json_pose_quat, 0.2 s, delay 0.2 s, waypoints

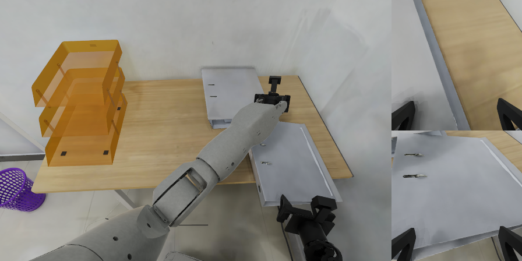R 384 -172 93, 88 10 -46, 8 -99 -8, 87. L 798 -74 80, 74 -14 -65, -3 -98 18, 88. Base. Head 16 55. Camera 139 73 694, 56 17 -81, 27 -96 -1
{"right": {"position": [0.384, -0.172, 0.093], "rotation": [0.054, -0.854, -0.012, -0.517], "gripper": 0.087}, "left": {"position": [0.798, -0.074, 0.080], "rotation": [0.088, 0.909, 0.023, 0.407], "gripper": 0.088}, "base": [0.000, 0.000, 0.000], "head": [0.274, 0.955]}

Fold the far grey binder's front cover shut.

{"right": {"position": [0.373, -0.177, 0.088], "rotation": [0.051, -0.857, -0.020, -0.512], "gripper": 0.088}, "left": {"position": [0.820, -0.067, 0.049]}, "base": [0.000, 0.000, -0.002]}
